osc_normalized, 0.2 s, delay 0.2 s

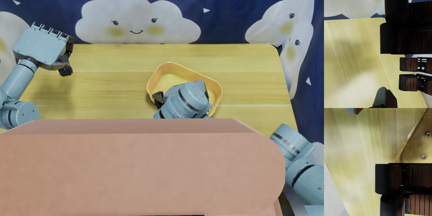R 360 -97 67, -63 -17 -76, -66 63 41, 142, tips -77 -43 123, -125 -203 93, -99 -215 89, -14 -82 62, 5 -92 53. L 507 273 166, 2 16 -99, 100 8 3, 20, tips -72 82 101, -70 109 105, -48 122 106, -12 82 60, 8 91 52. Camera 8 -14 846, 44 -2 -90, -1 -100 1

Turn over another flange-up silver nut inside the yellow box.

[0.000, -0.051, 0.000, 0.000, 0.000, 0.000, -1.00, 0.000, 0.000, 0.000, 0.000, 0.000, 0.000, 0.000, 0.000, 0.000, 0.000, 0.000, 0.000, 0.000, 0.000, 0.000, 0.000, 0.000, 0.000, 0.000, 0.000, 0.000, 0.71, 0.000, 0.000, 0.000, 0.000, 0.000, 0.000, 0.000, 0.000, 0.000, 0.000, 0.000, 0.000, 0.000, 0.000, 0.000]
